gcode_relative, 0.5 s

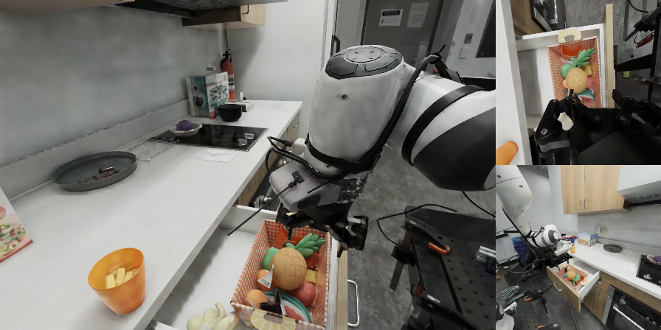R 419 100 228, 11 -22 -97, -99 0 -11, 88. Camera 382 468 577, 37 -82 -44, -92 -40 -4

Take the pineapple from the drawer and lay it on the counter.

G91 G1 X29.1 Y-3.4 Z-18.0 A19.0 B0.5 C0.2 S88.3
